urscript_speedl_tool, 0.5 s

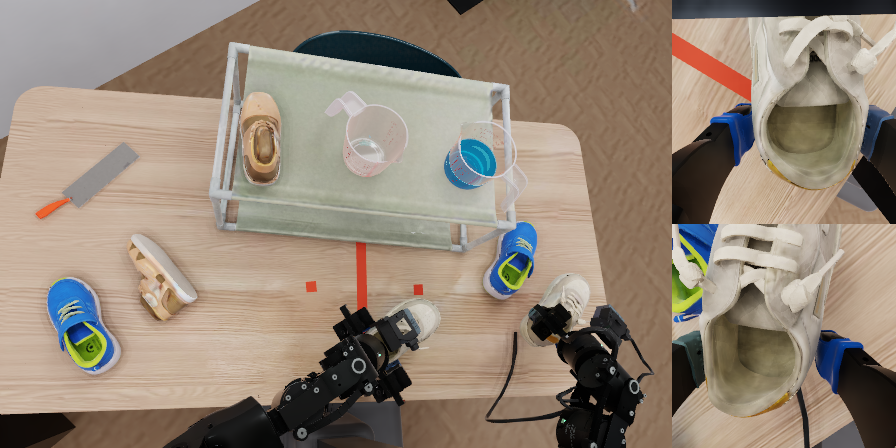R 507 767 48, 11 90 43, 72 22 -65, 65. L 204 775 16, 42 88 20, 52 -5 -85, 63. Camera 864, 16 95 27, 99 -17 0

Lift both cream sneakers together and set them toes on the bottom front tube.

speedl(in_tool([-0.060, -0.071, -0.061, 0.27, -0.04, -0.39]), a=5) # right
rq_move(192) # right
speedl(in_tool([-0.053, -0.119, -0.034, 0.21, 0.07, -0.40]), a=5) # left
rq_move(197) # left
